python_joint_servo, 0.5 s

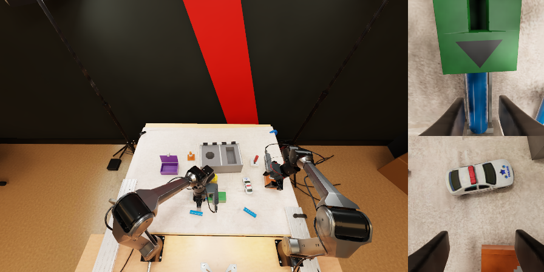R joints -6 88 -58 67 -26 -99, 284 -246 92, 1 44 -90, 100 -7 -2, 58. L joints -42 96 -53 54 1 42, 215 93 32, -1 1 -100, -100 -1 1, 30. Camera -68 43 876, 63 4 -77, 2 -100 -3
right.servo_j([-0.100, 1.538, -1.017, 1.170, -0.458, -1.733])
right.gripper.move(0.058)
left.servo_j([-0.725, 1.675, -0.926, 0.951, 0.011, 0.737])
left.gripper.move(0.030)

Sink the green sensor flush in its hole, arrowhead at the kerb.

right.servo_j([0.069, 1.457, -0.909, 1.039, -0.562, -1.559])
right.gripper.move(0.068)
left.servo_j([-0.682, 1.567, -0.950, 1.023, 0.066, 0.776])
left.gripper.move(0.031)
